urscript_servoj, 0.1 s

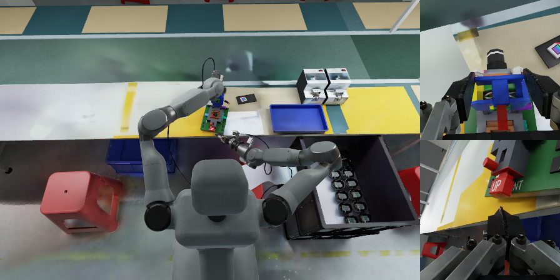R joints -151 -38 77 111 145 25 -13, 524 -24 51, 64 69 -34, 16 -55 -82, 0. L joints 134 82 -98 -61 -145 33 -42, 752 -43 190, 59 -12 -80, -22 -98 -1, 50. Camera -160 26 1257, 47 -1 -88, -2 -100 0
servoj([-2.6362, -0.6644, 1.3437, 1.9401, 2.5264, 0.4313, -0.2187]) # right
rq_move(255) # right
servoj([2.3470, 1.4312, -1.7183, -1.0704, -2.5367, 0.5688, -0.7370]) # left
rq_move(128) # left

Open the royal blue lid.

servoj([2.3504, 1.4338, -1.7161, -1.0650, -2.5352, 0.5733, -0.7325]) # left
rq_move(155) # left
